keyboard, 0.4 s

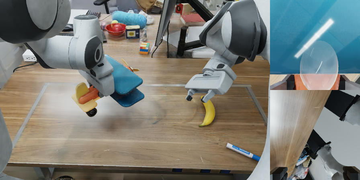R 227 561 619, -60 44 -66, 37 -58 -73, 77. L -146 554 659, 1 100 -2, 63 -2 -78, 50. Camera 736, 0 64 77, 100 0 0

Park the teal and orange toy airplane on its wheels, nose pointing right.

R> d18 f7 w11 i12 q12 l1 L> a33 f10 w35 i1 e12 l1 x41
